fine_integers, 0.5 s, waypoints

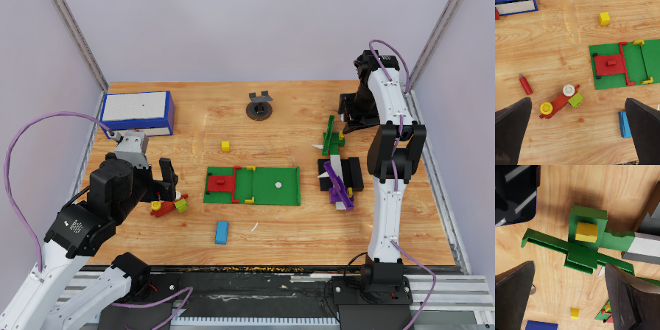R 491 -282 102, 11 -3 -99, -99 -9 -10, 69. L 206 233 257, 87 -18 -46, -16 -98 7, 90. Camera -196 -4 958, 52 2 -85, 1 -100 -2
49071,-28240,10213,-22783,20863,-1550,6904,20601,23281,25702,25581,-1490,15475,9039

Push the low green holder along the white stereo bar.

47503,-28900,6628,-22278,22141,116,7028,20604,23257,25731,25566,-1495,15483,9036
